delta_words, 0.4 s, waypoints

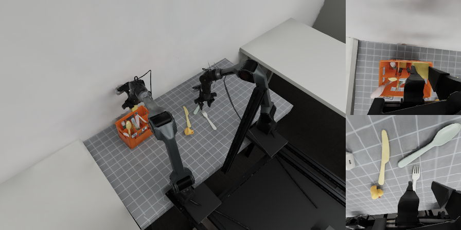R 199 1128 935, 6 99 -16, 91 1 42, 49. L -218 1004 842, -21 94 25, 73 -2 69, 28. Camera 1197, 0 79 61, 100 0 0

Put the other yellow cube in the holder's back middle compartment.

R right 1 tipaway 0 open 1 L left 15 down 35 near 30 tipnear 2 cw 1 tipright 1 close 28
